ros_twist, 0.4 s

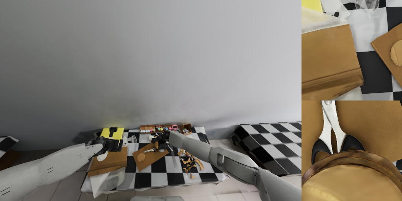R 523 -23 74, -1 32 -95, 100 7 1, 75. L 409 304 364, 42 -2 -91, -7 -100 -1, 89. Base. Camera 156 60 973, 77 0 -64, 0 -100 0

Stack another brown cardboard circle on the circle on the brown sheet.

right_twist: {linear: {x: -0.048, y: 0.100, z: -0.003}, angular: {x: -0.05, y: -0.01, z: 0.00}}
right_gripper: {position: 0.071}
left_twist: {linear: {x: 0.000, y: 0.000, z: 0.000}, angular: {x: 0.00, y: 0.00, z: 0.00}}
left_gripper: {position: 0.090}
cmd_vel: {linear: {x: 0.000, y: 0.000}, angular: {z: 0.000}}
